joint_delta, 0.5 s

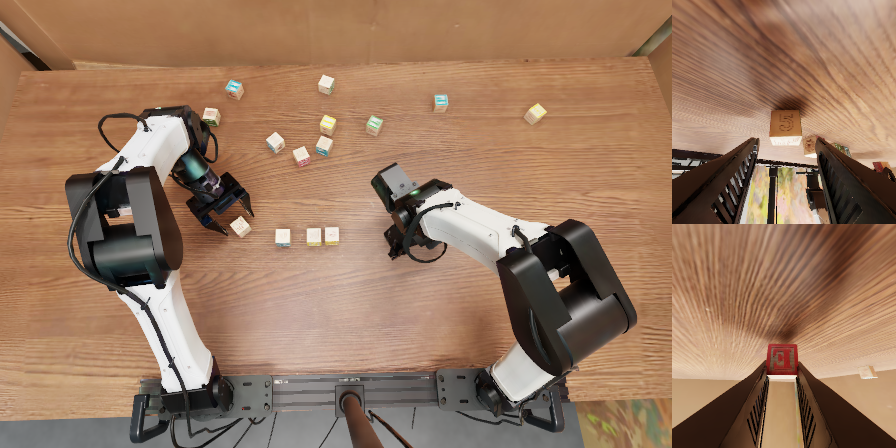R joints 28 107 60 -41 35 -91, 328 -190 44, 31 -48 -82, 87 50 4, 29. L joints 5 131 96 -80 17 -32, 334 231 41, -37 -33 -87, 65 -76 1, 56. Camera 66 33 790, 32 -1 -95, -3 -100 0

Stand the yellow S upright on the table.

R498508478519494492527 L500513483525501501500
